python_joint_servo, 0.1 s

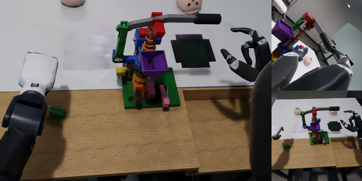R joints -27 -33 23 -17 7 -2 -21, 465 -133 326, 44 90 7, 54 -32 78, 43, tips -3 91 170, -5 152 186, -16 93 120, -33 96 122, -55 97 120. L joints -26 38 -5 -24 62 6 -52, 486 288 162, 37 6 -93, 90 -26 35, 36, tips 0 108 159, -1 167 168, 8 104 106, 27 105 107, 46 109 110. Camera 3 195 849, 53 -16 -83, -9 -99 13
right.servo_j([-0.479, -0.573, 0.403, -0.291, 0.117, -0.026, -0.375])
right.gripper.move(0.043)
right.move_thumb(-0.003, 0.091, 0.170)
right.move_index(-0.005, 0.152, 0.186)
right.move_middle(-0.016, 0.093, 0.120)
right.move_ring(-0.033, 0.096, 0.122)
right.move_little(-0.055, 0.097, 0.120)
left.servo_j([-0.452, 0.671, -0.091, -0.414, 1.084, 0.111, -0.904])
left.gripper.move(0.036)
left.move_thumb(0.000, 0.108, 0.159)
left.move_index(-0.001, 0.167, 0.168)
left.move_middle(0.008, 0.104, 0.106)
left.move_ring(0.027, 0.105, 0.107)
left.move_little(0.046, 0.109, 0.110)

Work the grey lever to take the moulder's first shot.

right.servo_j([-0.486, -0.553, 0.426, -0.314, -0.060, 0.028, -0.440])
right.gripper.move(0.050)
right.move_thumb(-0.003, 0.091, 0.169)
right.move_index(-0.005, 0.151, 0.186)
left.servo_j([-0.457, 0.663, -0.085, -0.413, 1.089, 0.109, -0.920])
left.gripper.move(0.042)
left.move_thumb(0.000, 0.109, 0.159)
